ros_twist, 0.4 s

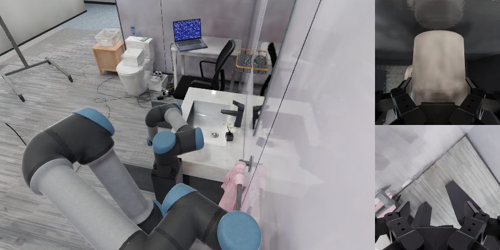R 324 -245 878, -1 0 -100, -64 -77 1, 85. L 20 866 86, 92 17 -35, -18 98 1, 76. Camera 269 -397 1557, -16 70 -69, 97 23 0

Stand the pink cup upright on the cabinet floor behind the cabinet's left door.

right_twist: {linear: {x: 0.000, y: 0.000, z: 0.000}, angular: {x: 0.00, y: 0.00, z: 0.00}}
right_gripper: {position: 0.085}
left_twist: {linear: {x: 0.000, y: 0.001, z: -0.005}, angular: {x: 0.00, y: 0.00, z: 0.00}}
left_gripper: {position: 0.036}
